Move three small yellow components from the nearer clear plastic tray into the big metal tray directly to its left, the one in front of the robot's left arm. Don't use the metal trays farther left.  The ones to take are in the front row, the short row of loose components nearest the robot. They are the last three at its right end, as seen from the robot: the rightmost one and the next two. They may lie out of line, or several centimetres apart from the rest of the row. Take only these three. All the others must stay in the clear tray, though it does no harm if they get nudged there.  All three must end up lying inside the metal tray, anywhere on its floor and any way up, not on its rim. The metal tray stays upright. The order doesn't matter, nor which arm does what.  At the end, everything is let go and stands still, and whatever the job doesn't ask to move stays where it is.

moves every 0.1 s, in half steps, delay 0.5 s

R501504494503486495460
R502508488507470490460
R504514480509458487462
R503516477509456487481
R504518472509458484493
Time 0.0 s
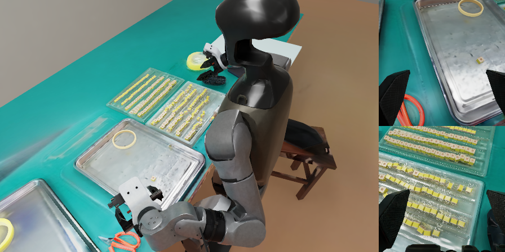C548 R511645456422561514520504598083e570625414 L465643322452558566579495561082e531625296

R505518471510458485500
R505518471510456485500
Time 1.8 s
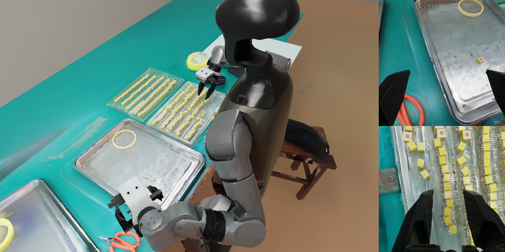C548 R515659434468587463419495558031e568613425 L465643322452558566579495561082e531625296

R500506491507470490500e476482514
R501504494507474492500e478478515
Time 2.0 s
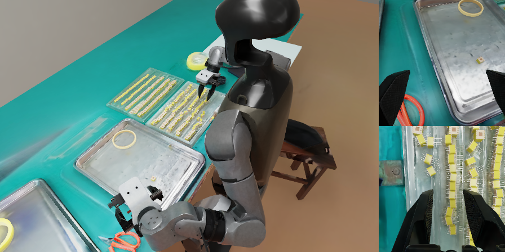C548 R515660433473588462415496553031e567612426 L465643322452558566579495561082e531625296

R505508491506470489500
R503508490506468489500
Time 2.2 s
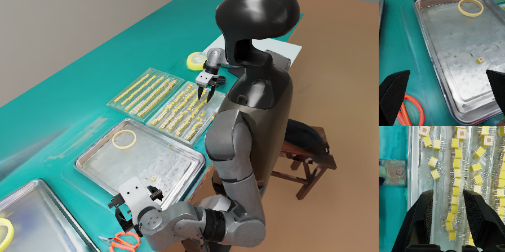C548 R516661431477589461411498546031e566612426 L465643322452558566579495561082e531625296

R501502498505476491500
R502500501503490495500e488492505
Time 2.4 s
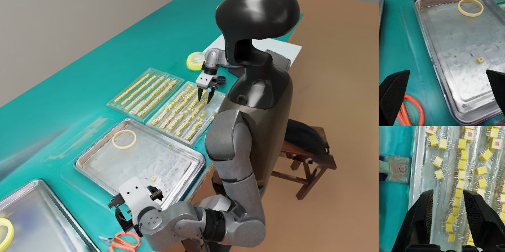C548 R516661430483591462408499538031e564611427 L465643322452558566579495561082e531625296

hold
R496496503
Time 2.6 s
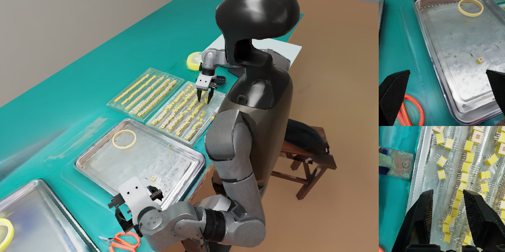C548 R516662429491592462404502528031e561609429 L465643322452558566579495561082e531625296

R492494502
R491494504
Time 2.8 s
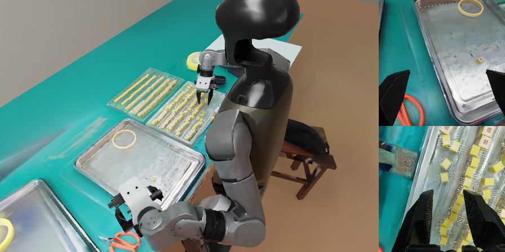C548 R516662429496593463402504520031e560609429 L465643322452558566579495561082e531625296

R493492505
R493492505
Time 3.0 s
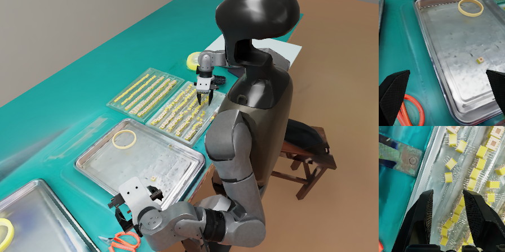C548 R517663428500593464402506517031e559609429 L465643322452558566579495561082e531625296

R491492504
R491492504
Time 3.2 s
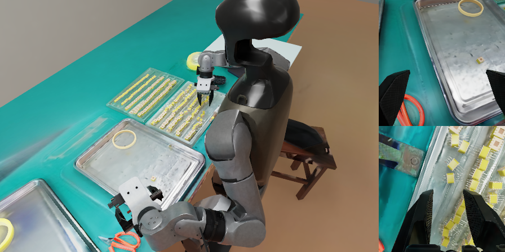C548 R517663428500593464402507517031e559608429 L465643322452558566579495561082e531625296

R493492505
R493492505
R493492505
R488506496499500502494
R486518488499500502494
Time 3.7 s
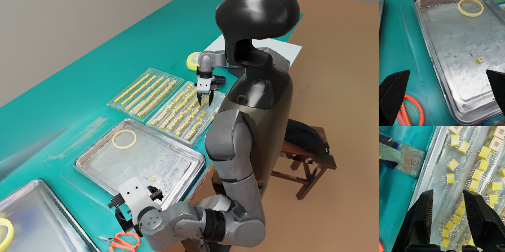C548 R517663428500593464402507517031e559608429 L465643322452558566579495561082e531625296

R486526488498498499494
R490528493
R494524499e481498501
R495520502500500500500e485494503
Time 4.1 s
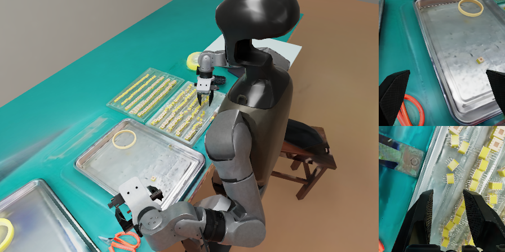C548 R517663428500593463402507517028e559609429 L465643322452558566579495561082e531625296

R495514502
R496510503
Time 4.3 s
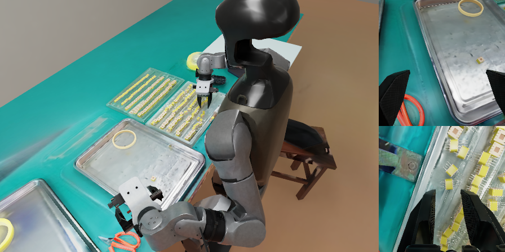C548 R516666426501593462401507516024e558610428 L465643322452558566579495561082e531625296

R492502502499502502494
R492498502501500503494
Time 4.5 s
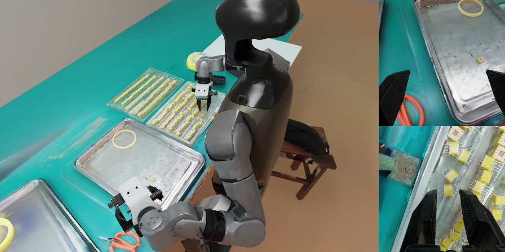C548 R516668425502593462401508515023e557611428 L465643322452558566579495561082e531625296

R490496501501500503489
R491496504501500503491
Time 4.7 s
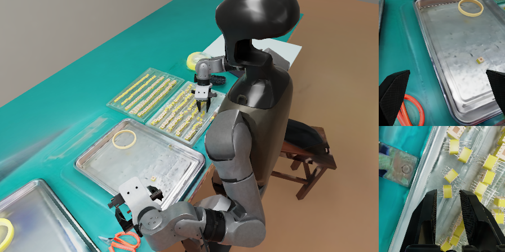C548 R516670425503593463401508514023e556610428 L465643322452558566579495561082e531625296

R491496504501500503493
R491494504501502503494
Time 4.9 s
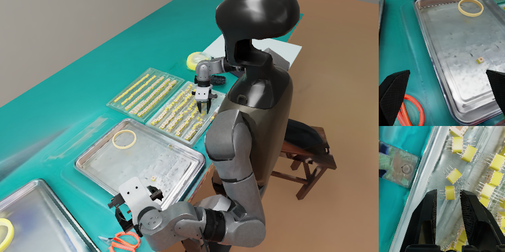C548 R517671425503593462401509514021e555611428 L465643322452558566579495561082e531625296

R492494502501502503495
R492494502501502503495
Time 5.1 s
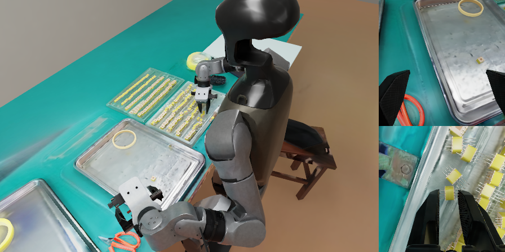C548 R516671425503593462401509514013e555611428 L465643322452558566579495561082e531625296

R491474504500504504504
R491454504500508504500
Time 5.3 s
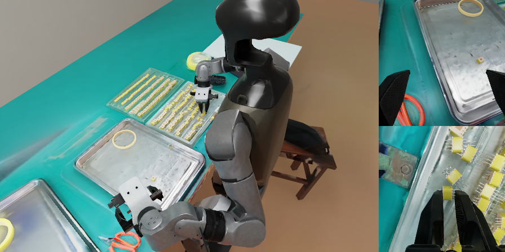C548 R516672425503593462401509514010e555611428 L465643322452558566579495561082e531625296

R481438494498522508500
R470434484496536512500
